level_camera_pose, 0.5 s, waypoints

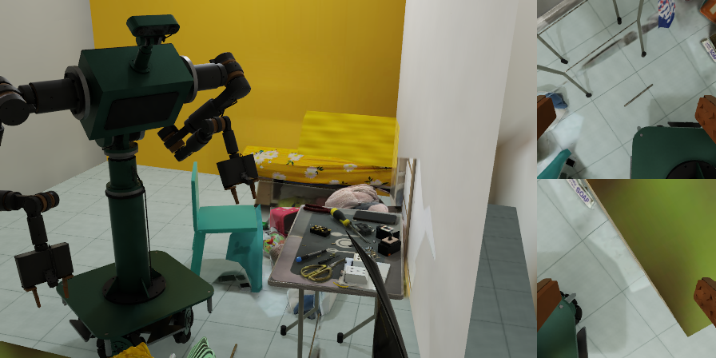R -627 858 1338, 15 97 -20, -77 -1 -63, 72. L -82 720 1773, 26 91 -31, -75 -2 -67, 72. Base. Head 0 39. Camera 843, 0 34 94, 100 0 0
R343715585515597480423499437072 L480680693526591469425498433072 B500500500 E500500

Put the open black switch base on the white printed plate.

L480680693526591469425498433071 B522500487
